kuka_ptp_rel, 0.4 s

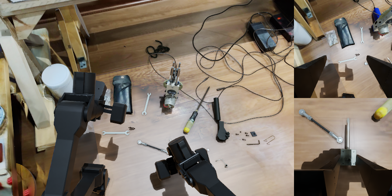R joints 48 67 28 -28 5 12, 171 -42 39, 33 24 -91, 58 -82 0, 28. L joints 14 54 61 -67 4 7, 216 251 218, 50 5 -87, 10 -99 0, 86. Camera -54 -2 910, 45 16 -88, 32 -95 -1

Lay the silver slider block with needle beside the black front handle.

R: PTP_REL {A1 -5.20, A2 6.69, A3 8.28, A4 -2.56, A5 1.39, A6 4.12}
R: GRIP(0.0)
L: GRIP(86.0)
